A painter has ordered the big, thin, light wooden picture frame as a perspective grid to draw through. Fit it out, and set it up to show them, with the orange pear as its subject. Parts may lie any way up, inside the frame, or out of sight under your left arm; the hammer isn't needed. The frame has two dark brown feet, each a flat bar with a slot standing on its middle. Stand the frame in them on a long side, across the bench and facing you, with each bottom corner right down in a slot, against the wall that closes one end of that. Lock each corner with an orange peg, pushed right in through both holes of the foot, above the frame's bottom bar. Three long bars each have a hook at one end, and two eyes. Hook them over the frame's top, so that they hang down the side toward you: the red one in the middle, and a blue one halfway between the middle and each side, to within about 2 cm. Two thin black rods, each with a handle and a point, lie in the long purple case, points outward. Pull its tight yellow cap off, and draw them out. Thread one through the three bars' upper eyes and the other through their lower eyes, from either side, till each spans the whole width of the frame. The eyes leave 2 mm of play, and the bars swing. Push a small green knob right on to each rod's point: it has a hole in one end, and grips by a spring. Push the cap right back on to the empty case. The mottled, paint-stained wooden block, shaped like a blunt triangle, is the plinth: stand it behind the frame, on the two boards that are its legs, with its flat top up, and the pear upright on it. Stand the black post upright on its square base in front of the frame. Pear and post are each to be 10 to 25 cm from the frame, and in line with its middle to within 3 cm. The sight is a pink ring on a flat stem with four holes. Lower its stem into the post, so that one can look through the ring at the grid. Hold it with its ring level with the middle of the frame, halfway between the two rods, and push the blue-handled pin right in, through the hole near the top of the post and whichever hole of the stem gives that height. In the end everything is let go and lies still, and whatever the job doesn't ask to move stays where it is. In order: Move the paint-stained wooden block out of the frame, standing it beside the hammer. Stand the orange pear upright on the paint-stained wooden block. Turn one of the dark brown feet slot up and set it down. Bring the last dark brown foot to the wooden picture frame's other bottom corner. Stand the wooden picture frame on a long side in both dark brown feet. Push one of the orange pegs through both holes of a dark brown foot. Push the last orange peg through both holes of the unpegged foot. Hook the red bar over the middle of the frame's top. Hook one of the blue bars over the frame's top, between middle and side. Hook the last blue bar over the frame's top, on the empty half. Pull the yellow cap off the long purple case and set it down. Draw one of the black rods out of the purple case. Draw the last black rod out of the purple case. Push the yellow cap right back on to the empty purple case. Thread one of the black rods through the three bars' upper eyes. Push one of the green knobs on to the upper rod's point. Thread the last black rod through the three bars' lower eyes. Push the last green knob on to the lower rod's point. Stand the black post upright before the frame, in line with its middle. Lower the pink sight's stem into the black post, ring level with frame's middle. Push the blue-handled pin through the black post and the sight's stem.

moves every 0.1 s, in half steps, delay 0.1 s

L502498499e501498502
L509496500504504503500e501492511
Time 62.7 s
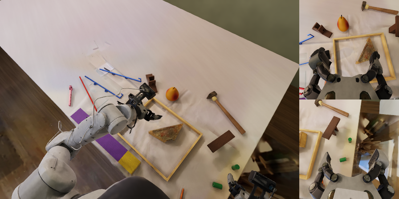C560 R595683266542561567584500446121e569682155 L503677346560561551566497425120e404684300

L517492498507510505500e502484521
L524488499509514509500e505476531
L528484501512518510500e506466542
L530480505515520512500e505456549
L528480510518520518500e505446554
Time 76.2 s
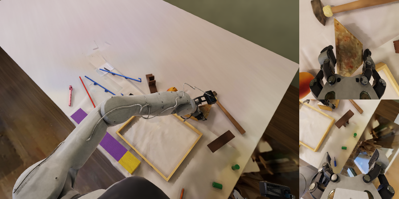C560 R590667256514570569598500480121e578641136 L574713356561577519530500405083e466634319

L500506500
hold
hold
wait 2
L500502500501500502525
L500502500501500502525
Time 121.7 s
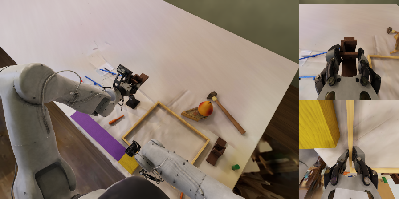C560 R502718284500600500566500575010e559625237 L482678387556534576580500441048e422586314

R505430506501502506491
R511408508501504511491
R516394514501506515491e526440464
R519394515502506517491e525440462
R526394520505508518491
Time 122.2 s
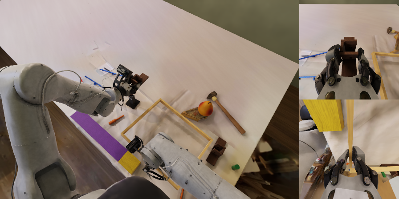C560 R504697285489599498568508573010e564617232 L482678387556534576580500441048e422586314

R524396517503508519491
R522400516501508520491
R522400516502508521491e515458463
R524400517502508521491e510454463
R530400518503510519491
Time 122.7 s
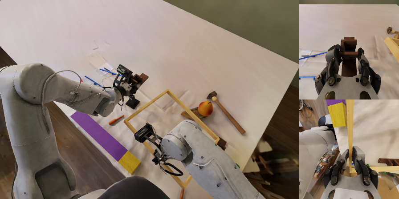C560 R509672287471596499569522569010e569609223 L482678387556534576580500441048e422586314

R526406516502510521491
R524408515503510523491
R526412516503512523491e503470471
R526414516503512523491e501466472
R533420516504516521491
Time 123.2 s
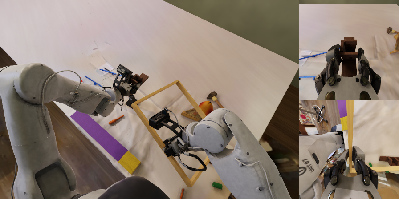C560 R514650290452588503569535563010e572604216 L482678387556534576580500441048e422586314

R533426516503516523491
R531432516504518525491
R529438516503520528491e513494473
R531450516503522528491e516496469
R538458516504524525491
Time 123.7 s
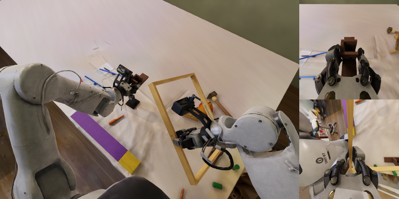C560 R521635293437576512568549554010e575602210 L482678387556534576580500441048e422586314

R537468515506526529491
R535476515505528531491
R533482512504528529491
R532484513505528527491
R531484511505530527491
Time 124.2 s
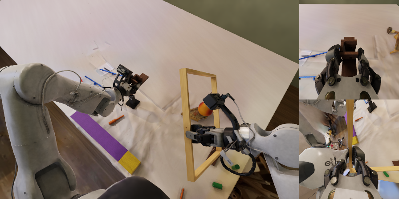C560 R529628297425558532566563540010e581607200 L482678387556534576580500441048e422586314

R531484511505530527491
R532486510507530526491
R532486510507532526491
R532486510506532524491
R530486509505532522491
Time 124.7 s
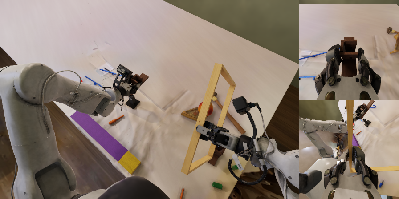C560 R538624300427539556560576526010e587613188 L482678387556534576580500441048e422586314

R530488509507534521491
R529488508507534521491
R529488508507534521491
R527488508507534521491
R527488508508534520491
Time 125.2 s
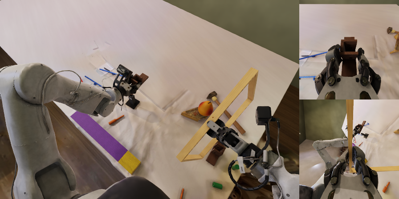C560 R547620304445520581549586512010e589618176 L482678387556534576580500441048e422586314

R527490508507534519491
R526492507507536519491
R524494508507536519491
R524498508507536517491
R524500508507536517491
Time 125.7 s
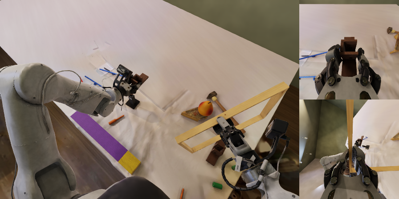C560 R554618307470508595538593504010e590622170 L482678387556534576580500441048e422586314

R524500508507536517491
R523504509507536517491e506520515
R520506508506536515491e507518526
R518508509505536518491
R518508509506536515491
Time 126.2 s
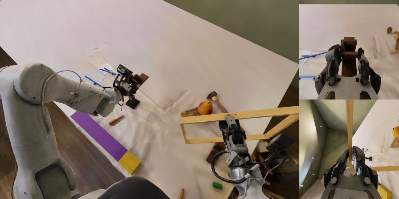C560 R562619309505501600524597498010e590625173 L482678387556534576580500441048e422586314

R518508509506536515491
R516510510506536515491
R517510511506536515491
R517510511505534513491
R519508510505534513491
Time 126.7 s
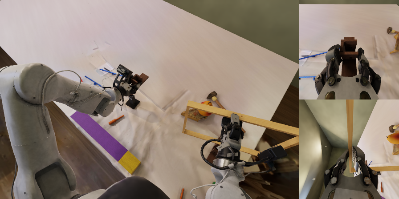C560 R569621311539499592509600497010e590625187 L482678387556534576580500441048e422586314

R516506510506528511491e488514563
R512506510505524509491e488514554
R513506507503518510491
R505504506501512506491
R505500502502508504491
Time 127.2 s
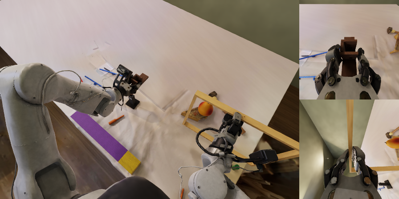C560 R573623312560500580500600499010e587626200 L482678387556534576580500441048e422586314

hold
hold
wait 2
L515508485
L531514473
L558528447
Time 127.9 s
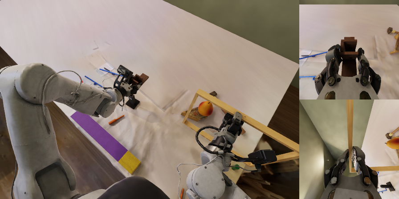C560 R573623312560501580499600500010e587626201 L484679385555533576581500441048e424588315

L578536432
L595546414
L603550408e549554533
L602556406496504500490e555566532
L597558409496502500490
